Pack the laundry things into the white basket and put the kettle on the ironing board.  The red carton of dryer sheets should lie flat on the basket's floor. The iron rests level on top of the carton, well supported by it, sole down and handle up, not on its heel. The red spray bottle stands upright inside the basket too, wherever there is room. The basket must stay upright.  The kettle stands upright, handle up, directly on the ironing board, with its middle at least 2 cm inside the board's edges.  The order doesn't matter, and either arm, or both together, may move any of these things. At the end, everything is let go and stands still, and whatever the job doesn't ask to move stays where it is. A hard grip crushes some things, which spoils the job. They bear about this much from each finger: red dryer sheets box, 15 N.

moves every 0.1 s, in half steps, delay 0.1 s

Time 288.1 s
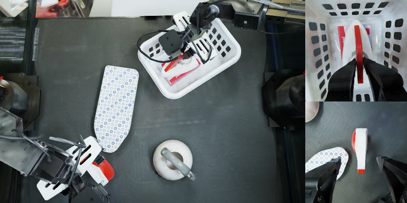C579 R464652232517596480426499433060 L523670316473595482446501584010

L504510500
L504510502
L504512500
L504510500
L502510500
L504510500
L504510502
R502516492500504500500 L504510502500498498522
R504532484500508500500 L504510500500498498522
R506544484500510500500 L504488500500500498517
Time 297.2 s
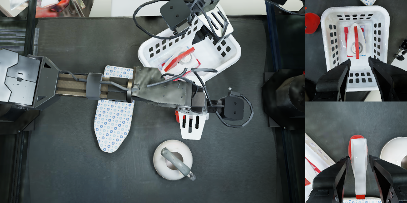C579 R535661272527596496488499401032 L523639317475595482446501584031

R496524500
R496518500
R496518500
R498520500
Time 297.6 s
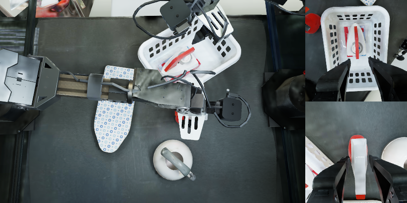C579 R535663272527596496488499401032 L523639317475595482446501584031

R498520500
R496516498
R496512500
R496512500
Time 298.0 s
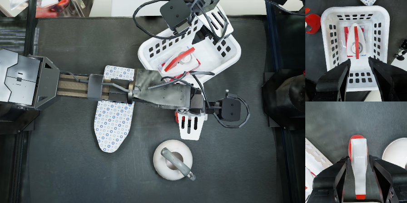C579 R535664272527596496488499401032 L523639317475595482446501584031

R496508500
R496510500
R498508500
R498506500
R498506500
R498506498
R500506500
R498506500
hold
R498504498
R498506500
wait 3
R500504500
hold
R498504500
R500502500500500500522
R500502500500500500522
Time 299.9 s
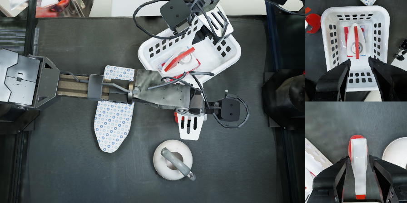C579 R534665272526596496488499401042 L523639317475595482446501584031

R500502500500500500518
hold
hold
hold
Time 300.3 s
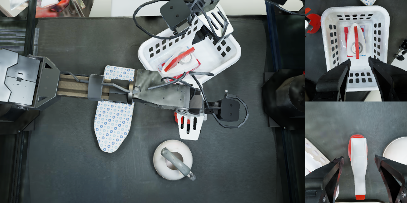C579 R534665272526596496488499401052 L523639317475595482446501584031

hold
R500474500
R498446500500502502500
R494420498500506500500
R492410496500510500500
R490406494500512500500
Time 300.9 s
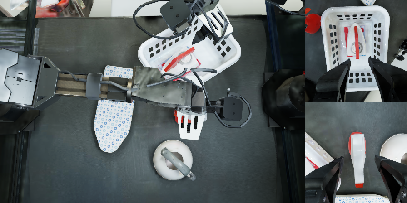C579 R533655271523597496485499401052 L523639317475595482446501584031

R472412482500512498500
R454426471500512498500
R444430465500512498500
R437444457500514498500 L502504478500508496530
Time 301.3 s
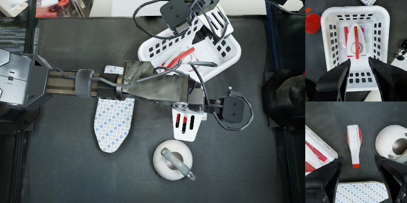C579 R527646268522597495480499402052 L523639317475595482446501584031

R429464455500514500500 L507506456500516494530
R441478461500512498500 L507508448500514494518
R441486461500510498500 L507510436500518494500
R437494463500510498500 L509512428500524494500
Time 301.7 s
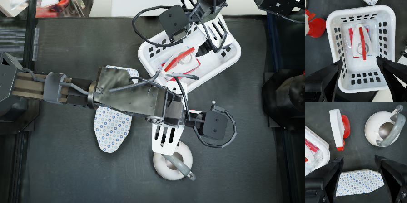C579 R515644261520598494473499404052 L525641308476596485459504591060

R433496457500512498500 L511514420502524494500
R431498457500512498500 L511514414502522494500
R431502457500510500500 L513518416502524494500
R431502459500510500500 L513516416502524496500
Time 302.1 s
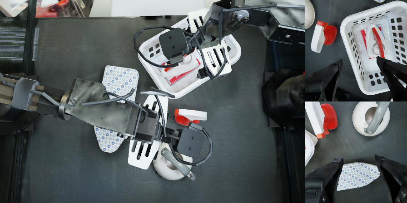C579 R503646253519598492467499406052 L526643294477597490476505597060

R450500471500508498500 L509512442504516498500
R456502473500506500500 L509516442504514498500
R454502475500506500500 L511520434502520498500
R450504471500508500500 L511522422502520498500
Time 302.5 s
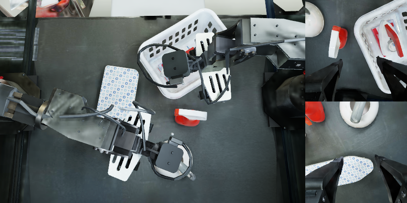C579 R496647249518598492464499407052 L528644285477597493487504599060

R464502478500506498500 L509516442502512498500
R472500482500504498500 L509522454504510496500
R476500486500504500500 L507526462504514496500
R476500486 L507528460502512496500
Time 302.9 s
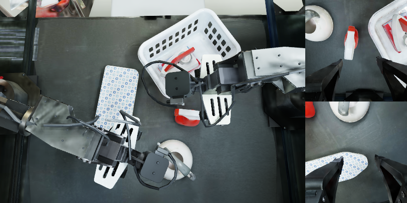C579 R490648245517598491461499408052 L529647276478597496498504600060

R478498488 L504528464502508496500
R484498490 L502524476504506496500
R492496494 L502526488504508496500
R496496496 L502528494504508494500
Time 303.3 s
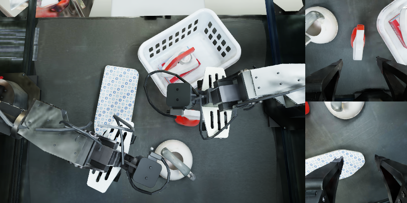C579 R487649243517598491460498408052 L529649271478598497503504600060

R498496498 L500530496504508494500
R498498498 L502530496504508494500
R498496498 L502528494502508494500
R498496498 L502528496502508494500
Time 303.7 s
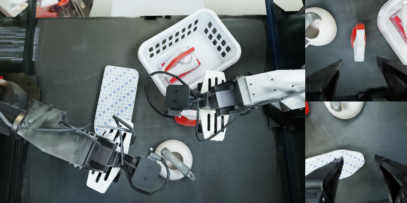C579 R487648243517598491460498408052 L530653271480598499510503600060

L500522498504506496500
L500516498
L502514496
L502512498
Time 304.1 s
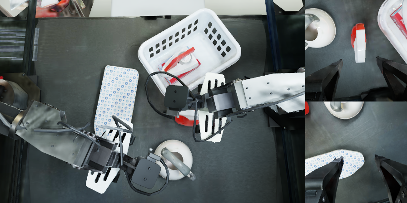C579 R487648243517598491460499408052 L530654270481598500513502599060

L500512498
L500512498
L500508500
L502506500
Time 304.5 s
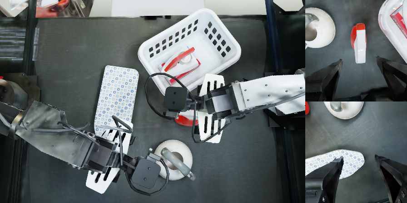C579 R487648243517598491460499408052 L530655270482598501512501599060

hold
hold
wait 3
L498522508
L496544514498502500500
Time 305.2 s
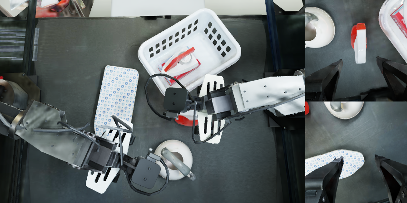C579 R487648243517598491460499408052 L530658270482598501512501599060

L494556516
L492558514
L494546510500502500487
L498534508500502498487
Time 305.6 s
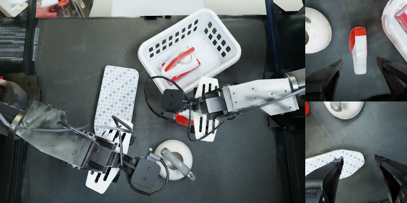C579 R487648243517598491460499408052 L529667271482598501513501599052

L498518506500502500492
L500508506
L500502508500502500460
L500500508500502500460
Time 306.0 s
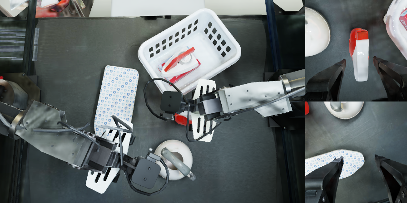C579 R487648243517598491460499408052 L529668271482598501513501599035

L500500506500502500465
L500498506500502500469
L498498506500502500469
L500500506500502500469
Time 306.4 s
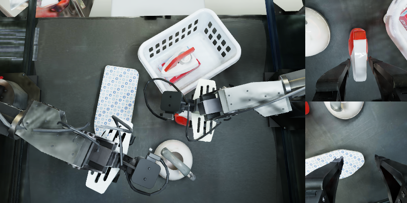C579 R487648243517598491460499408052 L529668272482598501513501599032

L500472504500504500490
L500446502500506500490
L496402500500516502490
L490372498500524504490
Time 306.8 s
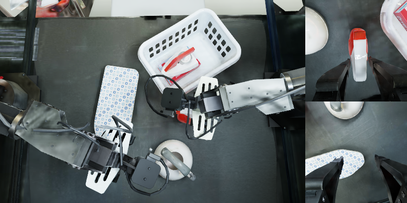C579 R487648243517598491460499408052 L529660273485599503521500598032

L492358498500530506490
L494354498500530506490
L500356516500530506490
L504362532500530504490
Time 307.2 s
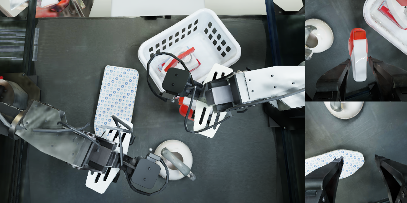C579 R487648243517598491460499408052 L529637275486599506540500592032

L509396554500528504490
L513426570500526504490
L515446576500522506490
L509462550500514506490
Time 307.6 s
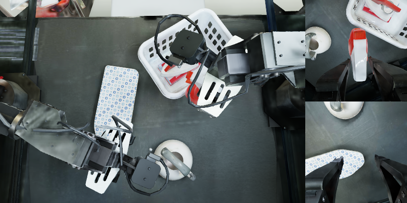C579 R487648243517598491460499408052 L532627287487599508555500584032

L509476550500512506490
L513486558500514504490
L517492574502518504490
L513496558502514502490
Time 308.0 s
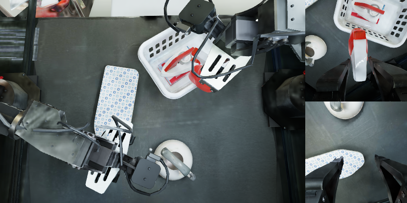C579 R487648243517598491460499408052 L534625298487599510563501577032

L513502554500512502490
L515504560500512502490
L517506576500518502490
L513502556500514502490
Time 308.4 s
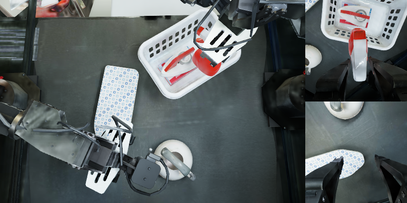C579 R487648243517598491460499408052 L536626308488599511570501572032

L513504552502512502490
L515510558502512502490
L517512570502516502490
L513506554500512502490
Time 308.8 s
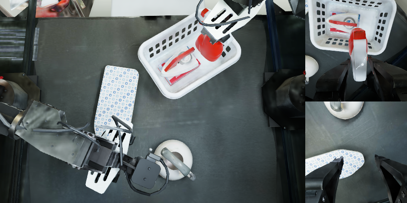C579 R487648243517598491460499408052 L539628319489599513577501564032

L509512542500510500490
L506518534500508500490
L506522534500508500490
L506520534500508500490
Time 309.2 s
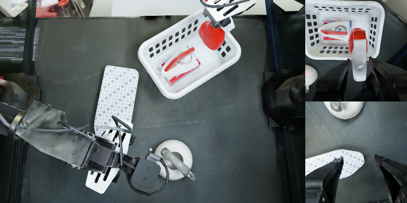C579 R487648243517598491460499408052 L541631327489598514582501558032

L504516522
L500516510500502500490
L498520504
L498520502500502500490
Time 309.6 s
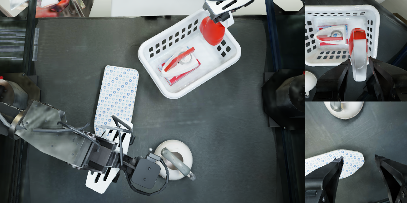C579 R487648243517598491460499408052 L541634330490598514583501555032

L498518502
L498516502500504500490
L498516502
L498512502
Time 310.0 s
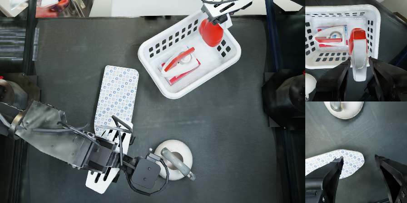C579 R487648243517598491460499408052 L542637330490599514584501554032

L498508502
L498504500
hold
hold
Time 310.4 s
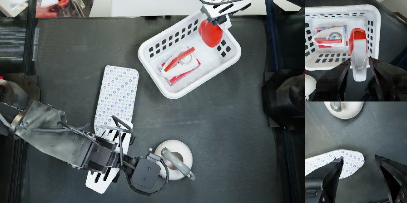C579 R487648243517598491459499409053 L541638331490599514585501553032

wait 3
R520502498500508498505 L502520500
R540506497500514498505 L506542502500502500490
R566512493498518496500 L508560502
R582518497498520498500 L508566502
R570512499498516498500 L506552502
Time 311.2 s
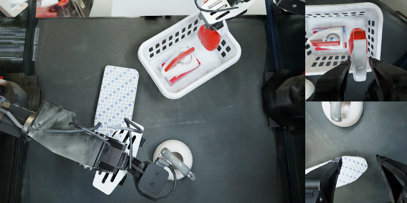C579 R495649242518598489450499414057 L542647331491599514585501553032

R572514497498516498500 L504550502
R576512495496518496500 L502552502
R566512497496516498500 L502546502
R560510499498514498500 L502542500
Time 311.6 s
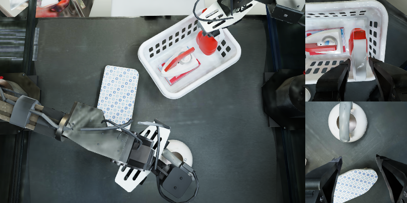C579 R507651241518597485440499420057 L543657331490599514585501553032

R552508497498512498500 L504538502
R546508497498510498500 L502532502
R534506500498508498500 L502522502
R530504500498506498500 L502520500
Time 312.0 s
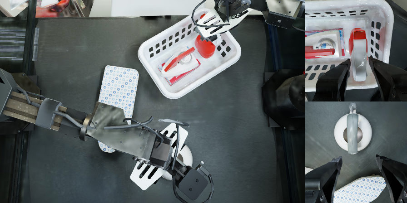C579 R513652240518597483435499424057 L543661331490599514585501553032

R528504502498506498500 L502518500
R526504500498506498500 L502518500
R524502500 L502518500
R520502500498504498500 L502512500
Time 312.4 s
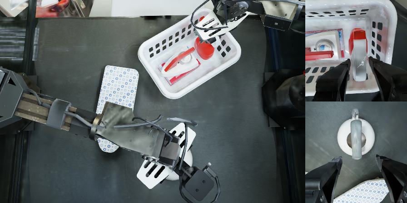C579 R517652239519597482432499426057 L543665331490598514585501553032

R514502502 L502512500
R510502502 L502514502
R508500504 L502514502
R506500504 L502508500
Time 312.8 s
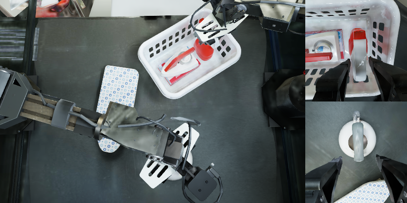C579 R518652239519597482432499427057 L543667331490598514585501553031

R506498502
R506500502
R504500504
hold
